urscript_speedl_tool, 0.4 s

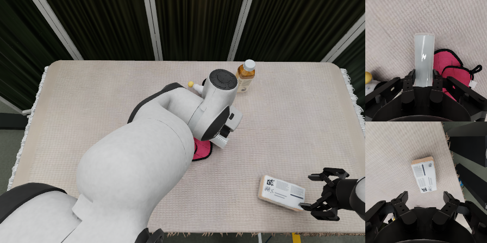R 378 666 67, -36 92 15, -50 -6 -86, 85. L 98 755 297, -1 100 0, -55 -1 -84, 40. Camera 812, 1 92 40, 100 -1 0

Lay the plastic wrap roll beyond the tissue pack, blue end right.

speedl(in_tool([-0.140, 0.016, -0.016, 0.02, -0.10, 1.02]), a=5) # right
rq_move(0) # right
speedl(in_tool([0.032, -0.024, -0.133, -0.19, 0.17, -0.70]), a=5) # left
rq_move(255) # left
